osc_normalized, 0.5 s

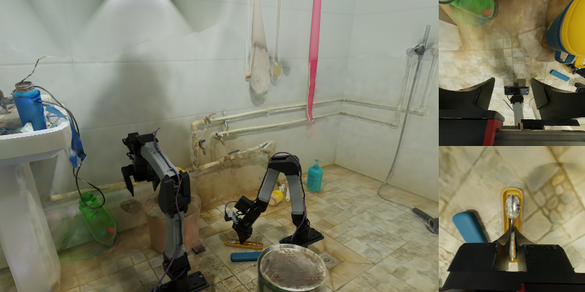R 211 -103 26, 32 40 -86, 78 -63 -1, 5. L 274 353 402, 46 -1 -89, 0 -100 1, 87. Camera -817 584 958, 83 -45 -32, -48 -88 0

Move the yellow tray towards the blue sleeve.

[0.002, 0.002, 0.093, -0.002, -0.004, 0.002, 0.53, -0.208, -0.124, -0.241, 0.010, 0.048, -0.332, -0.89]
